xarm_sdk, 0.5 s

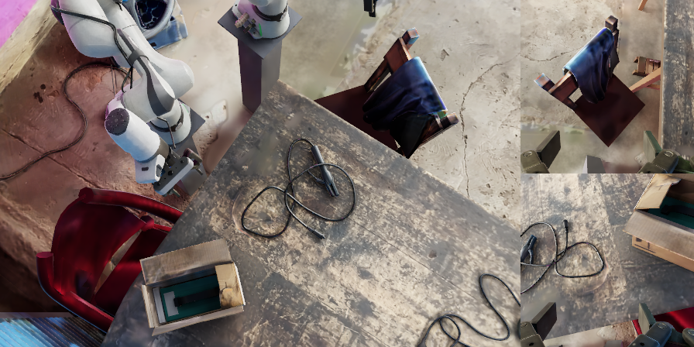R 277 -417 367, 48 6 -88, -10 -99 -12, 88. L 331 407 346, 38 -8 -92, 24 -95 18, 88. Camera 671 -555 2015, -15 18 -97, 75 66 0
right.set_servo_cartesian([277.1, -416.9, 366.6, -172.1, -27.6, -9.3])
right.set_gripper_position(850)
left.set_servo_cartesian([331.1, 407.2, 345.5, 169.0, -20.1, 18.2])
left.set_gripper_position(850)

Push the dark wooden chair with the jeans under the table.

right.set_servo_cartesian([224.7, -472.3, 356.9, -167.8, -29.5, -15.3])
left.set_servo_cartesian([328.8, 461.8, 315.1, 163.8, -13.1, 29.6])
